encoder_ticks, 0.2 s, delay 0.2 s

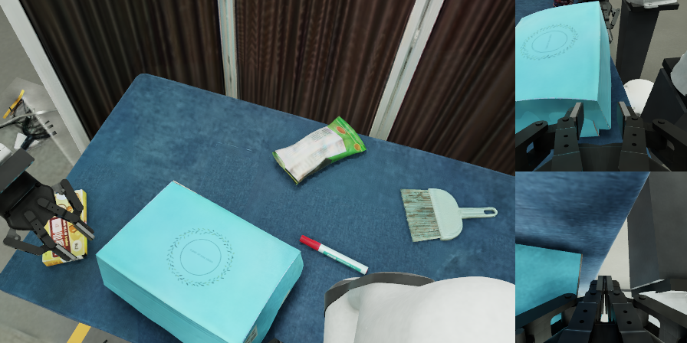R joints 37 16 -2 -158 108 125 -39, 205 73 40, -20 81 -56, -97 -24 -1, 2. L joints 8 8 42 -141 -31 95 121, 261 392 155, -9 -80 -59, -99 10 1, 35. Camera 109 -9 859, 48 23 -84, 43 -90 0
2469,2232,2025,245,3276,3473,1607,2,2134,2142,2526,443,1696,3134,3425,35

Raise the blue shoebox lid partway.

2478,2015,2037,165,3187,3527,1779,0,2134,2142,2526,443,1696,3134,3423,35
